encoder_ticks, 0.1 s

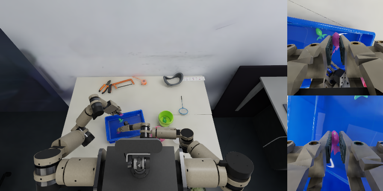R joints 152 -120 -4 52 56 -43 -106, 333 183 50, 16 65 -74, 32 -75 -58, 11. L joints -128 -98 136 -107 -32 115 -91, 428 175 149, 14 -33 -93, 41 -84 36, 11. Camera -91 -26 1241, 52 2 -85, 1 -100 -2
3781,678,2004,2644,2687,1564,838,11,591,934,3590,828,1685,3356,1009,11

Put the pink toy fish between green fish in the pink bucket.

3800,768,2055,2837,2626,1467,917,4,591,934,3590,828,1685,3356,1009,5
